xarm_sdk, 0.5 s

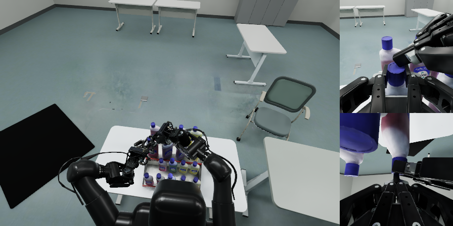R 477 157 361, 31 76 -57, -93 37 0, 0. L 472 168 338, 94 -23 -25, -24 -97 0, 30. Camera -42 8 1223, 65 4 -76, 9 -100 3
right.set_servo_cartesian([476.6, 157.4, 361.0, -179.6, 55.3, -111.6])
right.set_gripper_position(0)
left.set_servo_cartesian([471.7, 167.7, 337.7, -179.6, -75.6, -14.0])
left.set_gripper_position(291)

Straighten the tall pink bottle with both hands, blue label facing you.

right.set_servo_cartesian([475.2, 148.8, 382.1, -179.9, 52.8, -112.1])
left.set_servo_cartesian([458.4, 168.2, 351.2, -179.6, -72.9, -16.8])
left.set_gripper_position(531)
